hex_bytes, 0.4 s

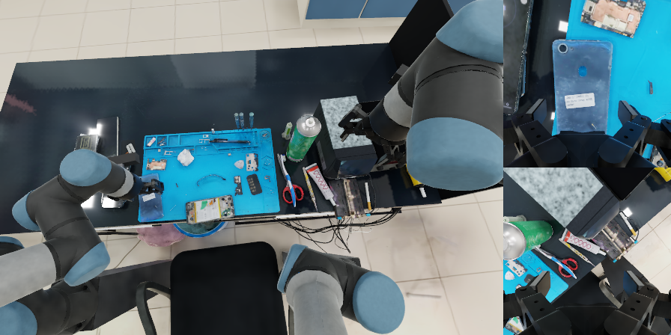R 248 466 199, 0 100 -4, 78 -3 -62, 85. L -342 724 148, 1 100 0, 97 -1 23, 85. Camera 755, 0 95 32, 100 0 0

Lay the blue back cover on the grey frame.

8008008008008008000037FC80482D800800800002
